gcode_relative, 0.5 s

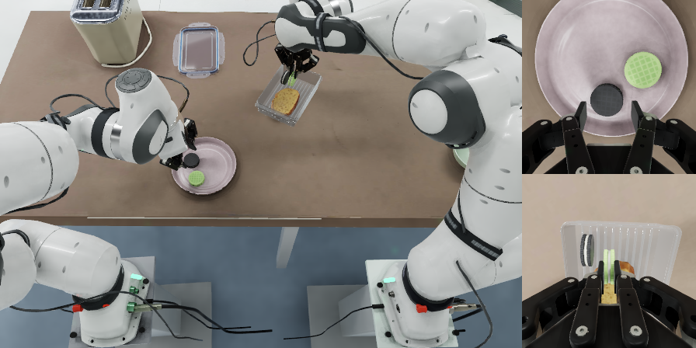R 596 -92 70, -1 2 -100, -44 -90 -1, 13. L 318 210 43, 7 -11 -99, -91 41 -11, 55. Camera -167 9 911, 45 0 -89, 1 -100 1

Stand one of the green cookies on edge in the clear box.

T1 G91 G1 X0.3 Y-0.1 Z-12.9 A-0.1 B0.5 C-0.3 S13.3
T2 G91 G1 X1.5 Y-1.2 Z-0.6 A0.0 B-0.2 C-0.1 S55.6
